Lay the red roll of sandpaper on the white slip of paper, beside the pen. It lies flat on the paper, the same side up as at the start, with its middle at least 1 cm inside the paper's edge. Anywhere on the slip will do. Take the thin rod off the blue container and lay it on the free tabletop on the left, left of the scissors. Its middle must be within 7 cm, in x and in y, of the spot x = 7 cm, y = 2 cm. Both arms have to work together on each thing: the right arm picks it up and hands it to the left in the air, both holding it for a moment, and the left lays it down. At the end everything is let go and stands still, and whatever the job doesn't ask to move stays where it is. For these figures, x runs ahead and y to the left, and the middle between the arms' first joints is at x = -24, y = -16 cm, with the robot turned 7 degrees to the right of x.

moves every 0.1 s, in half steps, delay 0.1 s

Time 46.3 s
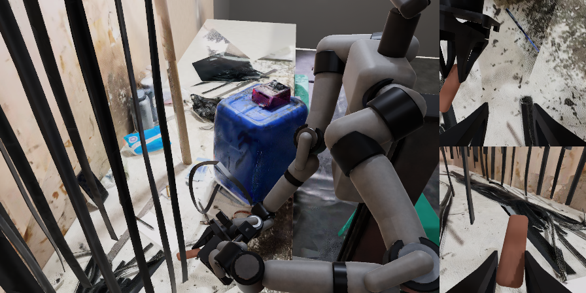C539 R483712387419503441441488580025e568650444 L502697368501593536572525436042e584629328

hold
hold
hold
Re496500506
R499500504503496503490e500502511
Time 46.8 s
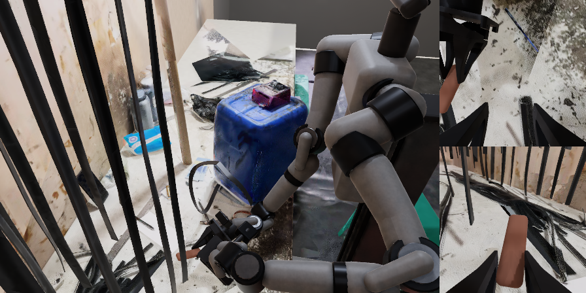C539 R482711387419503441441488580025e569650444 L502697368501593536572524435042e584629328

R502504512508494506490e503508516
R507506519512492509490e509512525
R510504518512490511490e514514527
R515500514513488512490e519516529
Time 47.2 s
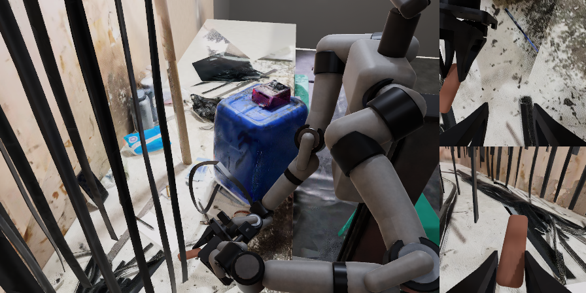C539 R484711387423502437438482576025e570652446 L502698368501593536572524435042e584629328

R523500505510484511490e522518533
R535496492508482510490e526518533
R550496480507478508490e530518538
R567502472504476505490e527514539
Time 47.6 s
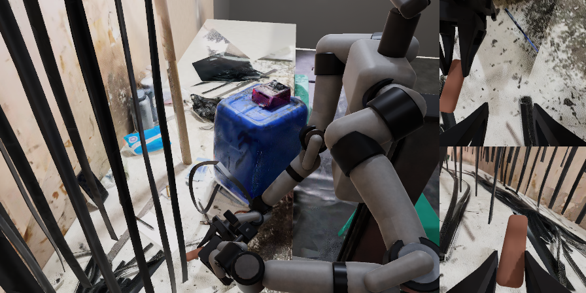C539 R488708385430499428431472567025e574655452 L502698368501593536572524435042e584629328

R569512480503480501490e523510536
R572510477501482497490e524510532
R564502477499484498490e523508528
R549504489499488498490e516504520
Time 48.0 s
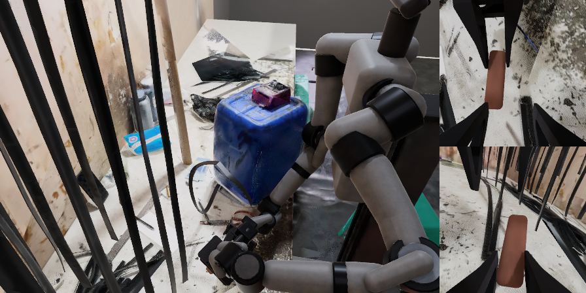C539 R504709378443499418421472555025e579657458 L502698368501593536572524435042e584629328

R529506498499492498490e508502512
R514502497e502500506
R500498500
hold
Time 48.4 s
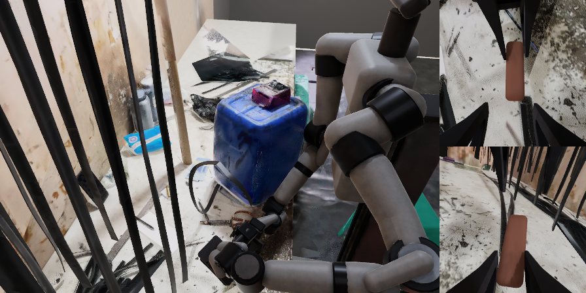C539 R509710377446500416419473552025e581657460 L502698368501593536572524435042e584629328

R498496501
R500496500
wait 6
L503522508
L503544516502498499500
L500544517506496498500
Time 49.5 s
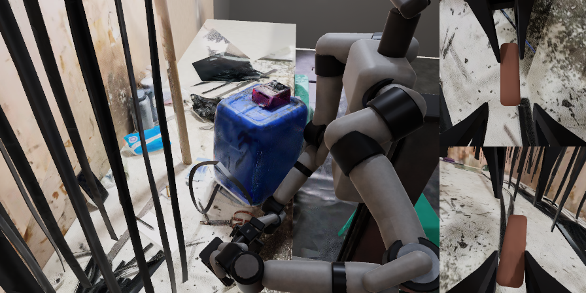C539 R508710377446499416419473552025e580657460 L504701369503594535572523434042e584630328

L493530511504496501500
L486516509
L489514510
L494510508503498503460
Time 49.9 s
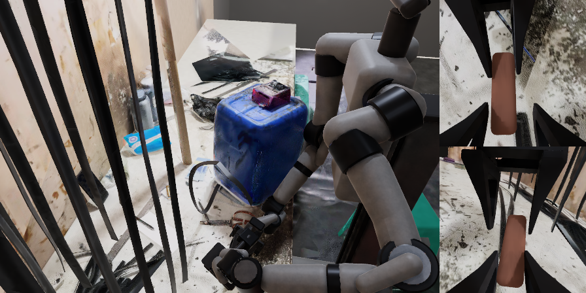C539 R508710377446499416419473552025e580657460 L505709371504593536573522436042e583632330

L492500503503498503460
L494496500503500501471
L496496499501500502476
L493496498501498502476
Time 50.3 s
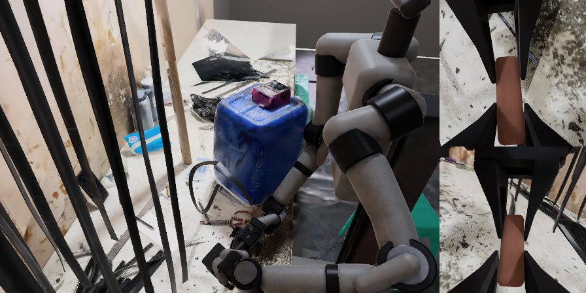C539 R509710377447500415418473551024e580657460 L505709372503593538574524437025e582633330

L496496499501500502476
L495496498
L496498499
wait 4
R500500500500500500519
R500500500500500500519
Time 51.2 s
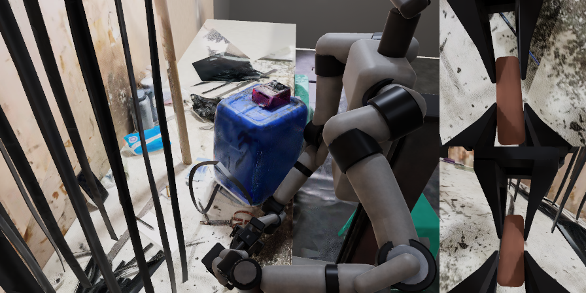C539 R508710377447499415419473552024e580657460 L504709372502592538573524437025e582633330

R500500500500500500518
L503500501499498498478
L503500501499498498478
L501500502502500499478
